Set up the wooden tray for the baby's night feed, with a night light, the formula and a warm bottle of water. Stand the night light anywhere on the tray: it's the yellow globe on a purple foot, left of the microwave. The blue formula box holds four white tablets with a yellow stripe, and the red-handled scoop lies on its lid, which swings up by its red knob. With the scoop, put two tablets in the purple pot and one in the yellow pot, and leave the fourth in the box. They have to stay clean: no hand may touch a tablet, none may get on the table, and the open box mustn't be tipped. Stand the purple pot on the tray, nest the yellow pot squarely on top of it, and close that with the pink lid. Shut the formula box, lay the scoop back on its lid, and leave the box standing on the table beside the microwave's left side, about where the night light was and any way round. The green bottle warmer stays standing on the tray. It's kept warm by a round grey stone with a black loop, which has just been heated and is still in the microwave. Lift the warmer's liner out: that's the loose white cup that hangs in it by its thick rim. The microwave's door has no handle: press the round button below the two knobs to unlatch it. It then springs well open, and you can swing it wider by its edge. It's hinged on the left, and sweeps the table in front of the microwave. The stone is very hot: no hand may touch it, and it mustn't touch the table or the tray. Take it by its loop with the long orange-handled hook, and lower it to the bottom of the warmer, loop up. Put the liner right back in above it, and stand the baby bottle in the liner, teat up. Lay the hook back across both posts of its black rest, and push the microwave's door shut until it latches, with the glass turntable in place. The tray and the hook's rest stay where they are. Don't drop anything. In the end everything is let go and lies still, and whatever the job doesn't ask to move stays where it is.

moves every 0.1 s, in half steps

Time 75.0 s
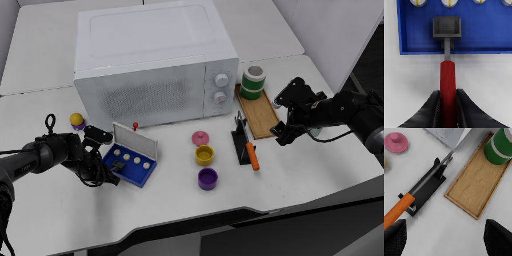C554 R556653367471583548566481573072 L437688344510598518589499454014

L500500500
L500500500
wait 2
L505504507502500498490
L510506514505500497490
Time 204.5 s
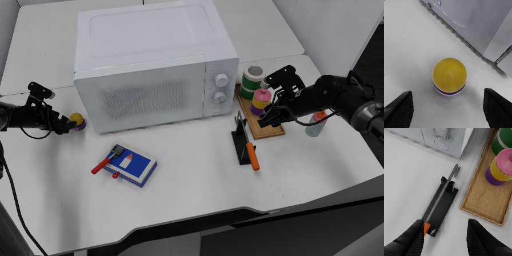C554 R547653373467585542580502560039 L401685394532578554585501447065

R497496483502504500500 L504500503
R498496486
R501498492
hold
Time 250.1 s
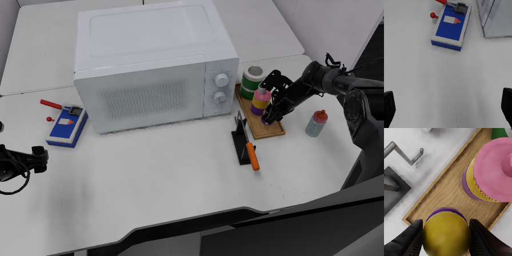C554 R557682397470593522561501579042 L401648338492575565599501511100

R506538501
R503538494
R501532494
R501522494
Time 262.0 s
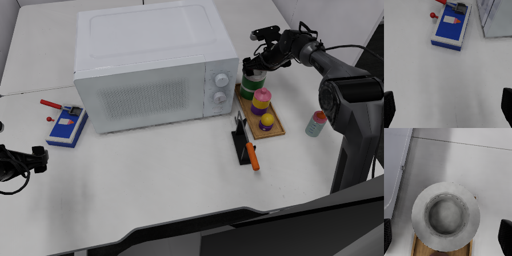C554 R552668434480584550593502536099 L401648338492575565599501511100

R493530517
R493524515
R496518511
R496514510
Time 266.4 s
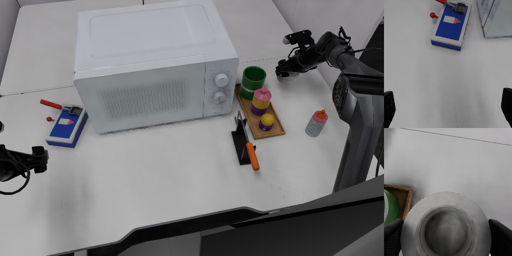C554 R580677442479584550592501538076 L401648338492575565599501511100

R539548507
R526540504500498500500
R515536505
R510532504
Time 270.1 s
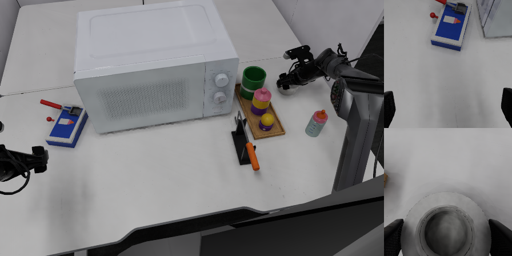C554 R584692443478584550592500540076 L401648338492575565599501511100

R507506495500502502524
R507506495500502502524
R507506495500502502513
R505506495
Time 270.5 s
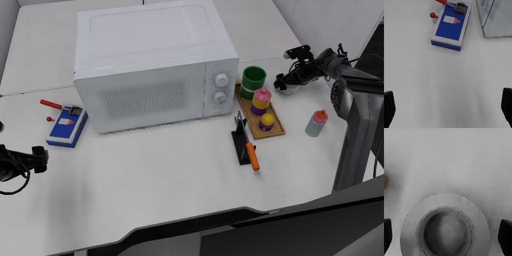C554 R584692444478584550592500540099 L401648338492575565599501511100

R505506493
R505506493
R505506493
R507506493
R507506493
R505506493
R505506493
R505506493
R505506495
R505506495
R505504495
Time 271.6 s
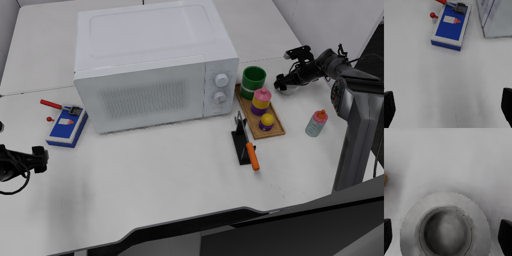C554 R584692443478584550592501540099 L401648338492575565599501511100

R505504495
R505504495
R505502497
R505502497
R504502499
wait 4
R504488489
R507476481
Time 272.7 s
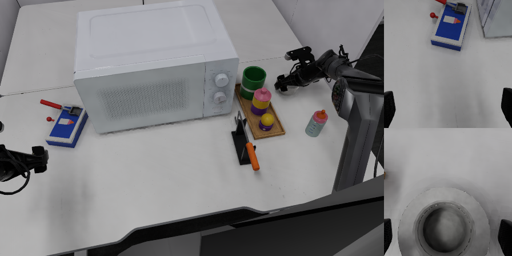C554 R585692442478584550592501539099 L401648338492575565599501511100

R509444459
R508416441500502500500
R493426426498502500495
R475448421496502499495
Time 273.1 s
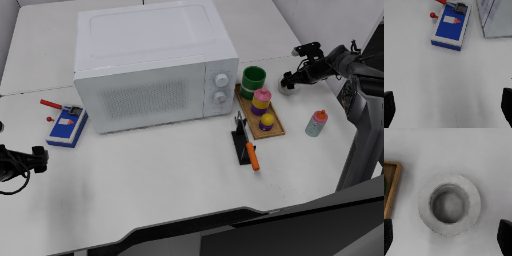C554 R586682435479583551593501538097 L401648338492575565599501511100

R465472419496502499494
R461482420496504499494
R454482425498504500494
R454482427498504500494
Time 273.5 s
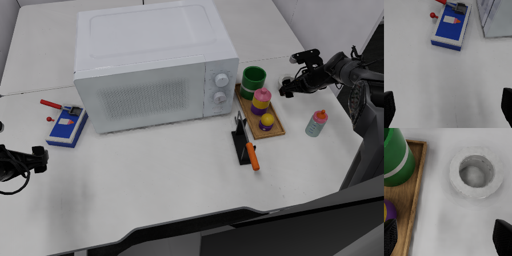C554 R580678419480585549594503535088 L401648338492575565599501511100

R454482427498504500494
R456484425498504500494
R456484425498504498494
R456484425498506498494
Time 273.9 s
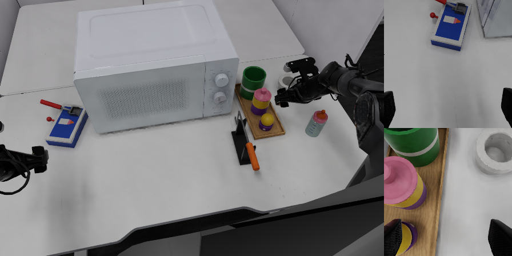C554 R574675408481586548595503533080 L401648338492575565599501511100

R456484425498506500494
R456486425498506500494
R456486425498504500494
R456486423498504500494
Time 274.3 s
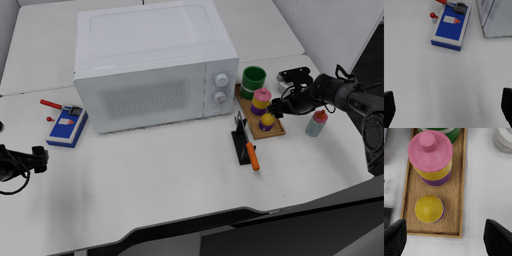C554 R565673393483587547596503529070 L401648338492575565599501511100

R458486424498504500494
R458486424498506500494
R458486424498506498494
R459488422496506497494
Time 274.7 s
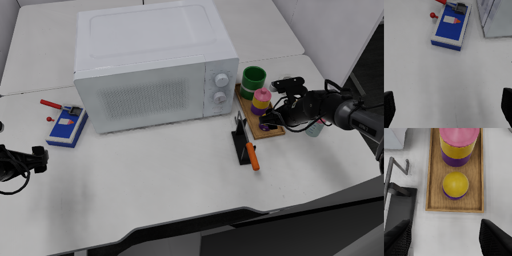C554 R558670381484587547596503526062 L401648338492575565599501511100

R461490420496506499494
R463490419496506499494
R463492419496506499494
R465492419494506497494
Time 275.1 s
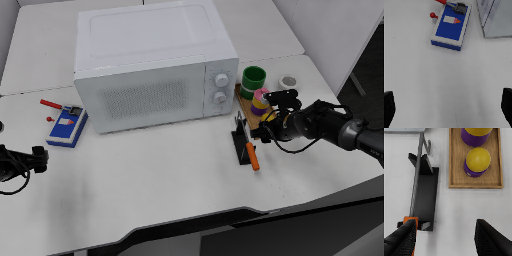C554 R552668370485587547597504524054 L401648338492575565599501511100

R467490421494508497494
R472490428496508497494
R483494448499508496495
R486506461499506496500
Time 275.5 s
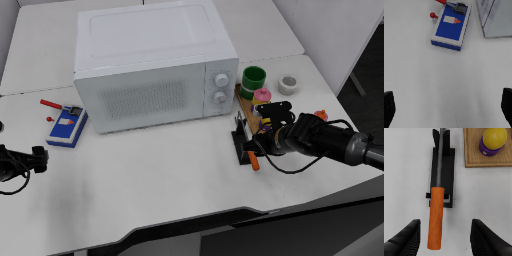C554 R545666357486588545598505521046 L401648338492575565599501511100

R485514469499504496500
R484516473
R488516478501504496500
R495514485499504496500
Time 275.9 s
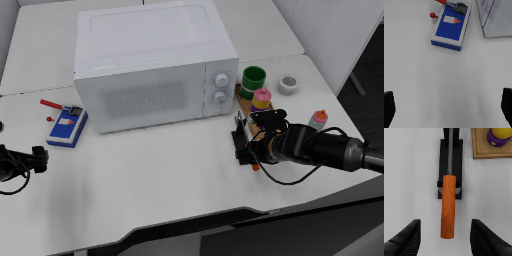C554 R541668353486588545598506519046 L401648338492575565599501511100

R501516496499504494500
R504518503499502494500
R505520507501500494500
R503520509
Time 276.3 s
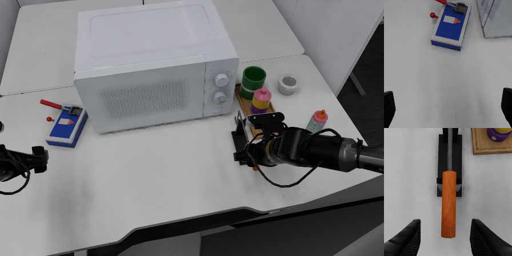C554 R541670352488589545598504518046 L401648338492575565599501511100

R500518510
R503514509
R503510507
R503506505
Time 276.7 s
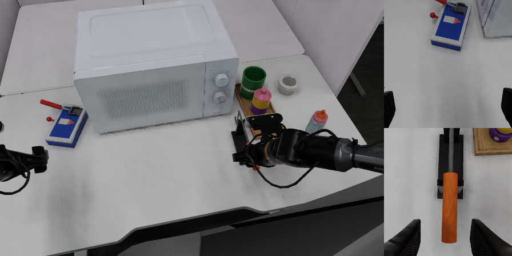C554 R541672353488588545598504519046 L401648338492575565599501511100

R503504505
R506504503
R506504503
R504504503
R504502503
R504502503
R504502503
R504502503
R504502503
R504502503
R504502501
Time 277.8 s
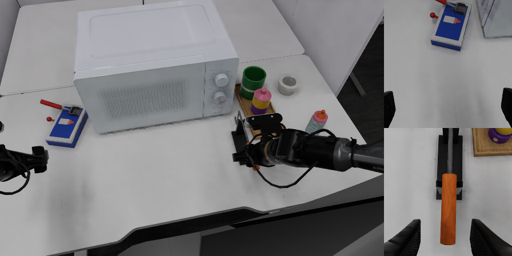C554 R541672354488588545598504519046 L401648338492575565599501511100

hold
hold
R501514506
R500528512
R499538518
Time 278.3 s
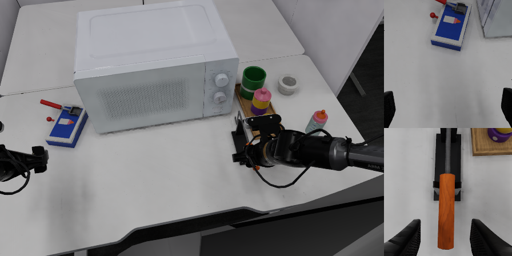C554 R542674355489589545598502518046 L401648338492575565599501511100

R497538520
R495534519
R495528515
R496522511
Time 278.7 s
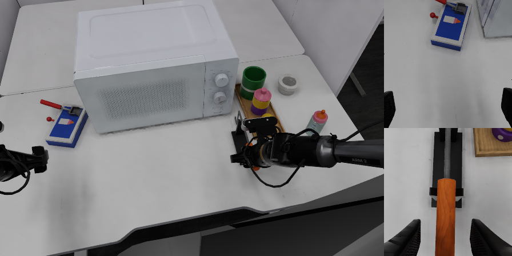C554 R541681358489589545598502519046 L401648338492575565599501511100

R498518510
R499516508
R499516508
R499516508500500498500
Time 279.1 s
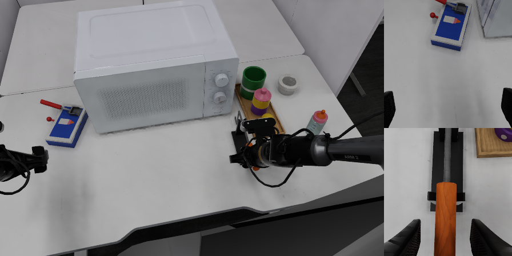C554 R541683359489588545598502519046 L401648338492575565599501511100

R499516508
R499510506
R500504502
R500500500500502502460
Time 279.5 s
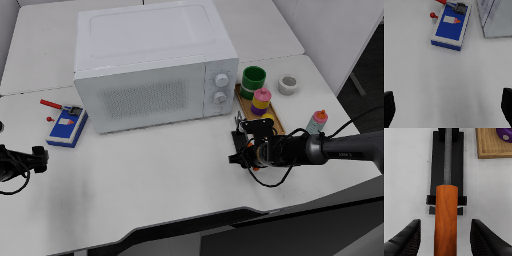C554 R541685360490588546598501519046 L401648338492575565599501511100

R500500500500502502460
R500500500500500502470
R500500500500500500483
R500500500500500500483
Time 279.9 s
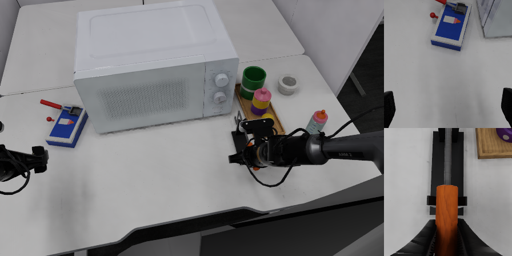C554 R541685360490588546598502519018 L401648338492575565599501511100

R500500500500502500483
hold
hold
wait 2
R501486496
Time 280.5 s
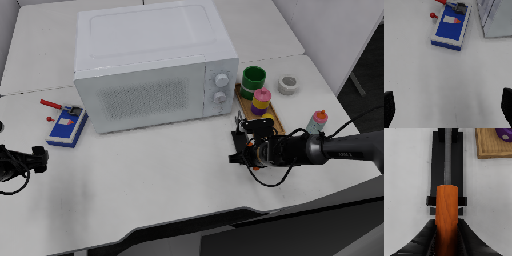C554 R541685360490588546598502518018 L401648338492575565599501511100

R501472492
R500448488497500508490
R496428489495500515490
R485434493489500527490
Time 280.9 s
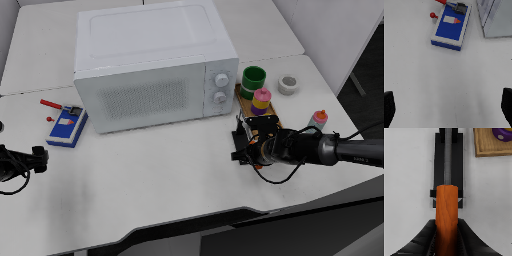C554 R541678358487589543598506517018 L401648338492575565599501511100

R480448499486502534490
R475460506485500542490
R470462509486500544490
R465460514490500547490
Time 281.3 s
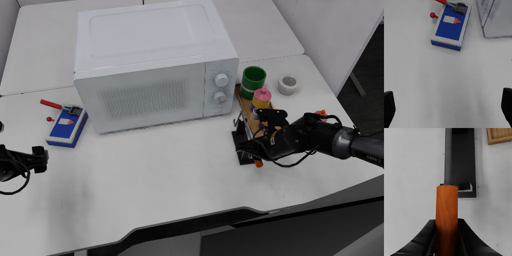C554 R539675356470590531595527512018 L401648338492575565599501511100

R464458518491500549490
R468462523492502547490
R470468523492500543490
R476474522495500532490
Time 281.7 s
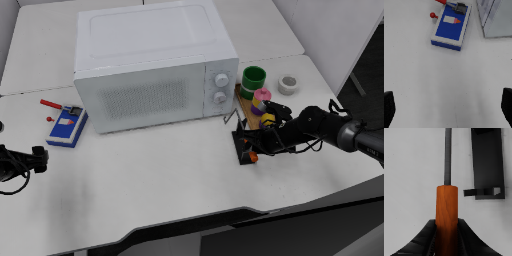C554 R535671358450583525586550507018 L401648338492575565599501511100

R482484521499498518490
R488490522503498509490
R492496523505498505490
R492496525505500505490
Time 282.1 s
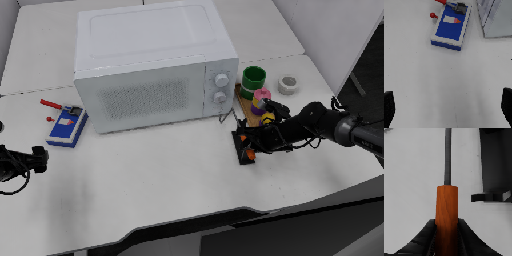C554 R533672359446581523584554506018 L401648338492575565599501511100

R494494523506502503490
R496490522508502503490
R497488520508502503490
R497486518508502503490
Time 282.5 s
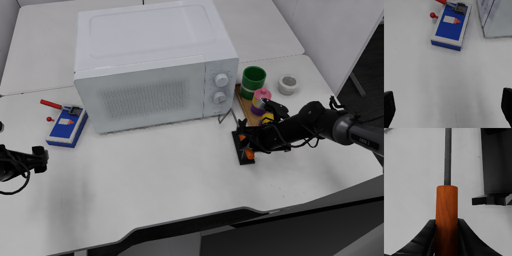C554 R533672360445581522583555506018 L401648338492575565599501511100

R497486518508502501490
R497488518508502501490
R497486518506502501490
R497488516506502503490
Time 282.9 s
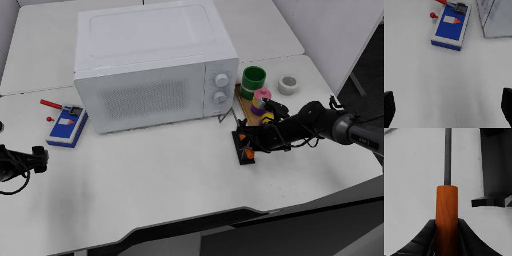C554 R533672360445580523583555506018 L401648338492575565599501511100

R498488514506500503490
R498488512506500501490
R498488512506500501490
R496488511506500503490
R498488512506500503490
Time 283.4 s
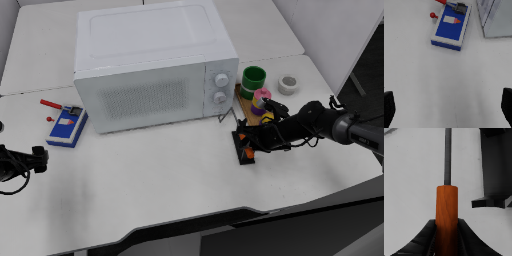C554 R533672361445580523583555506018 L401648338492575565599501511100

R498488512506500501490
R496488511
R496488511
R498488512
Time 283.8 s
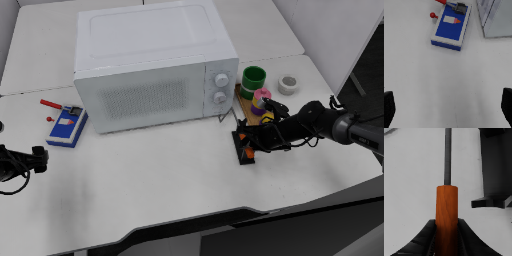C554 R533672361445580523583555506018 L401648338492575565599501511100

R498488512506500503490
R498488512506500501490
R496488511506500501490
R496488511
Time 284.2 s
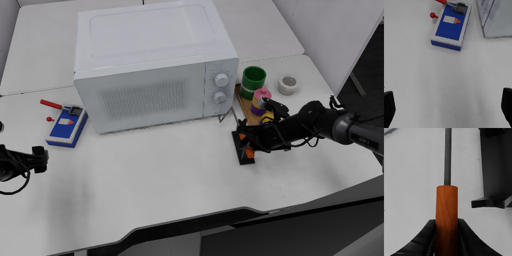C554 R533672361445580523583555506018 L401648338492575565599501511100

R498488512506500503490
R498488512506500501490
R496488511506500501490
R496488511
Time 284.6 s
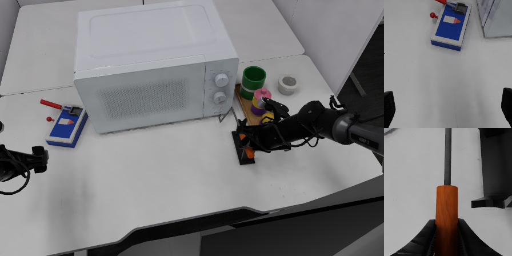C554 R533672361445580523583555506018 L401648338492575565599501511100

R498488512506500503490
R498488512506500501490
R496488511506500501490
R496488511506500503490
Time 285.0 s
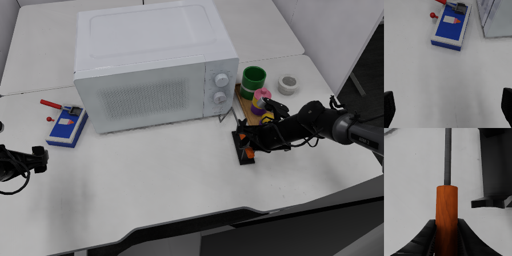C554 R533672361445580523583555506018 L401648338492575565599501511100

R498488512506500503490
R496488511506500501490
R496488511
R496488511
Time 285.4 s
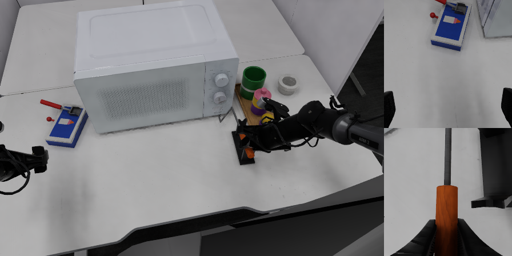C554 R533672361445580523583555505018 L401648338492575565599501511100

R497486518506500501490
R494484523508500501490
R494486521508500501490
R496488522506500501490
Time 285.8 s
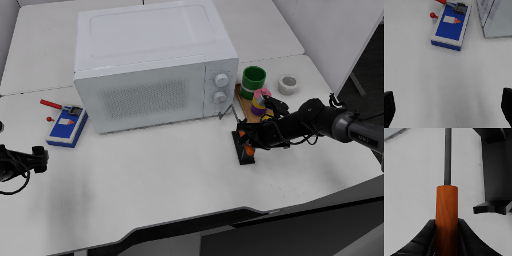C554 R532671363445580525583555506018 L401648338492575565599501511100

R494488523506500501490
R494486523506500501490
R494486523506500501490
R494486523506500503490
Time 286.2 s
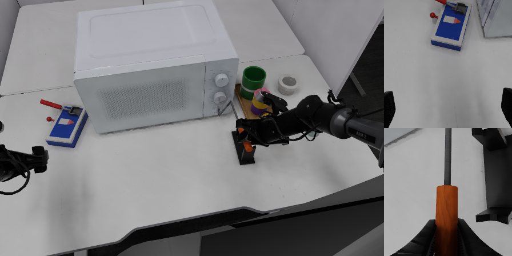C554 R532670365445580525583555507018 L401648338492575565599501511100

R496488522506500503490
R494486521506498501490
R494484523506500501490
R494482525506500501490
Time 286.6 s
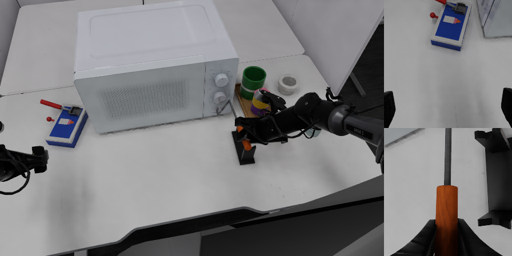C554 R531670366445580524583555507018 L401648338492575565599501511100

R495480530508500501490
R494478533508500501490
R495478532508500501490
R496476534510502502490
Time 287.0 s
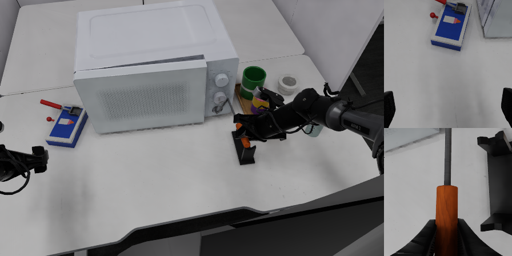C554 R530670368445580523583555506018 L401648338492575565599501511100

R496476536510502502490
R498476534510502502490
R499476530512502502490
R499478526512502502490
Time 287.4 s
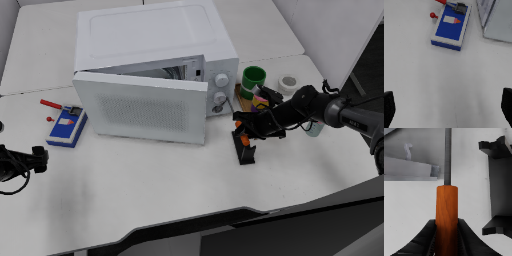C554 R530669369445580522583556506018 L401648338492575565599501511100

R499478526512502502490
R499478526512502502490
R499478526512502502490
R499478526512502502490
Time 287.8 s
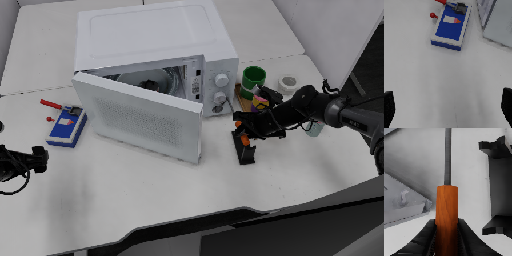C554 R530669369445580522583556506018 L401648338492575565599501511100

R499478526512502502490
R500482522512502500490
R501486518510502500490
R501486518508502501490
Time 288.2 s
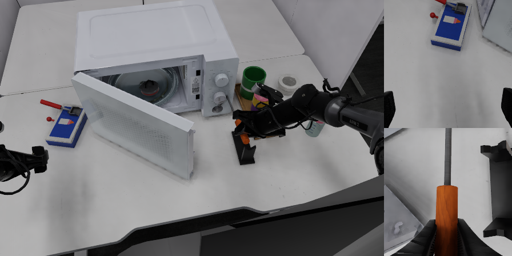C554 R530669369444580523583556507018 L401648338492575565599501511100

R501488518508502501490
R501488518510502500490
R501488518510502500490
R501488518510502500490
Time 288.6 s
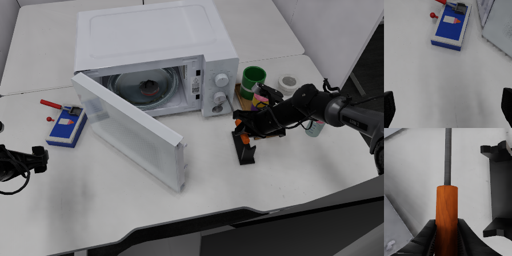C554 R530669369444580523583556507018 L401648338492575565599501511100

R501488518508502499490
R501488518510502500490
R501488518510502502490
R501488518508502499490
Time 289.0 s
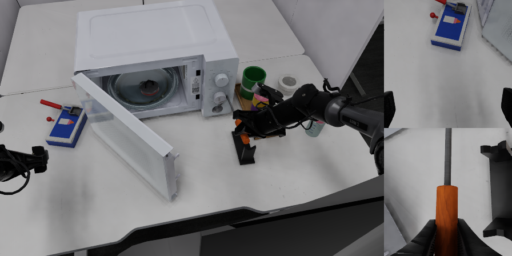C554 R530669369444580523583556507018 L401648338492575565599501511100

R501488518510502500490
R501488518510502500490
R501488518510502500490
R501488518510502500490
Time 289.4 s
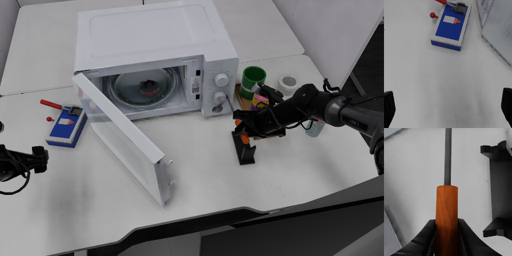C554 R530669369444580522583556507018 L401648338492575565599501511100

R501488518510502500490
R501488518510502500490
R501488518510502500490
R501488518510502500490
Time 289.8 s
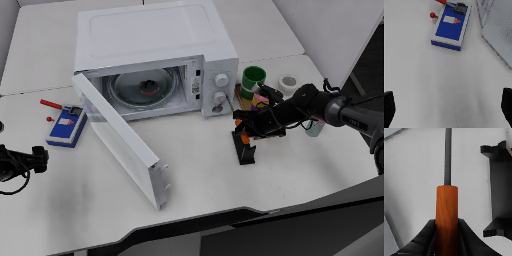C554 R530669369444580522583556507018 L401648338492575565599501511100

R501488518510502500490
R501488518510502500490
R501488518510502500490
R501488518510502500490
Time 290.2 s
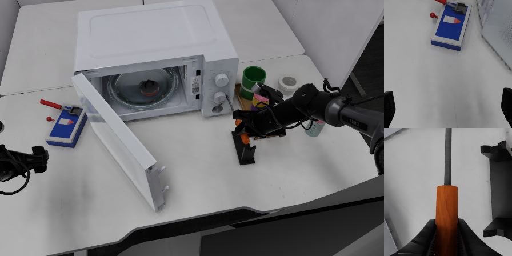C554 R530669369444580523583556507018 L401648338492575565599501511100

R501488518510502500490
R501488518510502500490
R504492501508502499490
R509496485508502499490
R511502459507500497490
R514512433
R494502438506488489490
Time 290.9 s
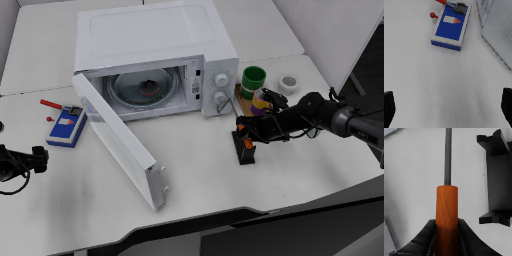C554 R531668365445579527583555510018 L401648338492575565599501511100

R476492453514478478490
R465486466515472472490
R464482475517470471490
R462478483520470469490
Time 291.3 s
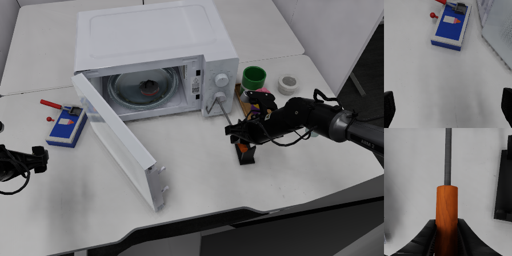C554 R525664361452583528587541529018 L401648338492575565599501511100

R462478485520470469490
R462482487520472467490
R463488490518472465490
R460496497516472464490
